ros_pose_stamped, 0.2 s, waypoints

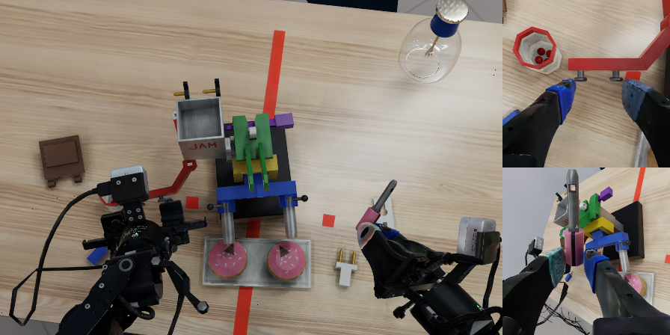R 221 -139 252, 70 64 -31, 24 -62 -74, 15. L 261 147 69, 62 14 -77, 29 -95 7, 40. Camera 60 -25 895, 32 4 -95, 12 -99 0
right_pose: {position: {x: 0.2212, y: -0.1390, z: 0.2515}, orientation: {x: -0.806, y: 0.063, z: -0.404, w: 0.428}}
right_gripper: {position: 0.0145}
left_pose: {position: {x: 0.2613, y: 0.1469, z: 0.0688}, orientation: {x: -0.928, y: -0.151, z: -0.339, w: 0.020}}
left_gripper: {position: 0.0404}

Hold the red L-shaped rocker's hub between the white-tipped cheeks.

right_pose: {position: {x: 0.2213, y: -0.1389, z: 0.2513}, orientation: {x: -0.809, y: 0.066, z: -0.399, w: 0.426}}
right_gripper: {position: 0.0000}
left_pose: {position: {x: 0.2447, y: 0.1509, z: 0.0517}, orientation: {x: -0.926, y: -0.147, z: -0.348, w: 0.025}}
left_gripper: {position: 0.0262}
